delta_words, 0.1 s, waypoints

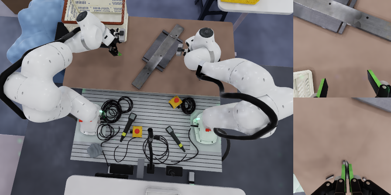R 304 1103 525, 1 100 0, 20 0 98, 8. L -165 1044 600, 42 91 0, 0 -1 -100, 88. Camera 1182, 1 97 25, 100 -1 0

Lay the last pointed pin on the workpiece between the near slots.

R left 39 up 2 away 7 ccw 1 close 8 L right 1 near 1 tipaway 0
